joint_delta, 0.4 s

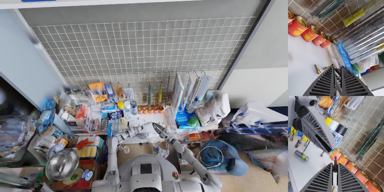R joints -52 -47 -31 -91 6 22 2, 585 -98 87, 78 62 -11, 57 -62 54, 10. L joints 43 2 -5 -98 -43 66 -23, 582 -46 118, 52 -82 -25, -34 -47 81, 16. Camera -51 -10 1281, 65 0 -76, -4 -100 -3

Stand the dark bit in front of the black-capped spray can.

R537501491598492629536490 L498506507503485493510502
